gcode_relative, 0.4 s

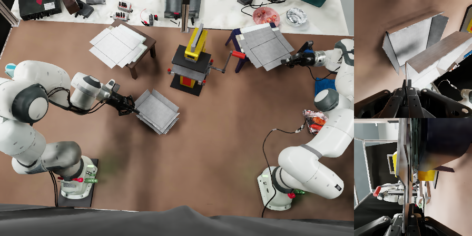R 642 -570 173, -17 99 0, 0 0 -100, 3. L 310 236 119, -23 -82 -53, 71 -51 48, 3. Camera -145 14 1286, 35 0 -94, 5 -100 2

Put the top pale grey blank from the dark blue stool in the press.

T1 G91 G1 X-6.3 Y-0.9 Z18.3 A1.0 B-0.9 C0.0 S0.0
T2 G91 G1 X-1.9 Y1.7 Z-36.0 A0.9 B0.7 C0.2 S0.3
